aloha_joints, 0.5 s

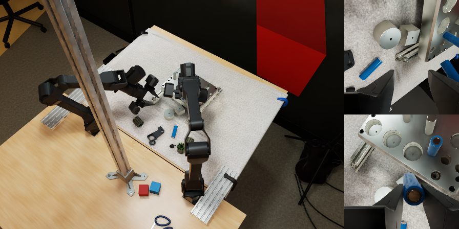R joints 38 94 83 -50 -3 12, 314 -27 169, 35 34 -87, 49 -86 -14, 15. L joints -37 62 44 -28 9 -114, 231 75 144, 45 -53 -72, 81 -11 58, 34. Camera -339 -418 1217, 44 30 -85, 57 -82 0
[-0.654, 1.082, 0.765, -0.494, 0.155, -1.992, 0.40, 0.664, 1.644, 1.455, -0.872, -0.049, 0.201, 0.17]

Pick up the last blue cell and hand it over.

[-0.847, 1.519, 1.211, -0.883, 0.047, -1.693, 0.39, 0.517, 2.048, 1.954, -1.301, 0.069, 0.280, 0.00]
